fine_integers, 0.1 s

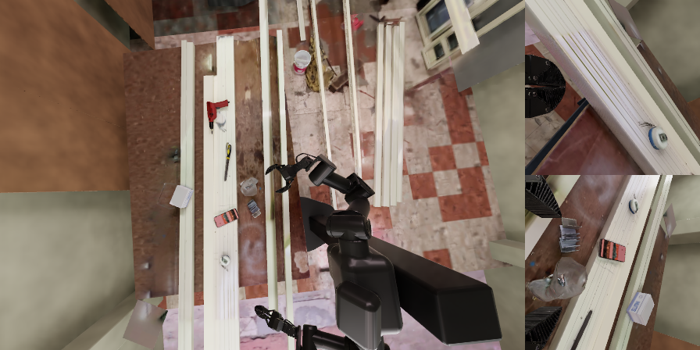R 274 -434 264, 75 33 -57, 41 -91 1, 105. L 439 327 109, 82 -25 -52, -50 -75 -42, 0. Camera 318 -407 1231, -1 -8 -100, -99 12 0
27354,-43434,26404,-25738,-5648,-13439,10520,43918,32681,10868,-24298,10527,-14816,0

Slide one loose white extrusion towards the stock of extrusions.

27355,-43434,26404,-25738,-5648,-13439,10520,42577,35384,10448,-23595,12529,-13380,0
